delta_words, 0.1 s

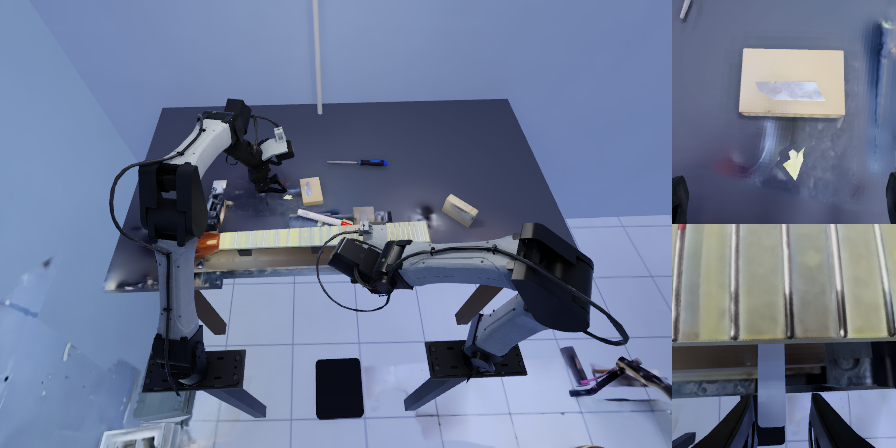R 83 769 396, 1 79 61, 100 -3 2, 29. L -151 744 643, 56 82 13, 22 1 -98, 97. Camera 838, 0 84 55, 100 0 0

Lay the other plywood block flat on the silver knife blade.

R right 13 up 43 away 10 tipnear 2 cw 3 tipleft 1 open 1 L left 1 down 5 near 1 tipnear 1 open 1
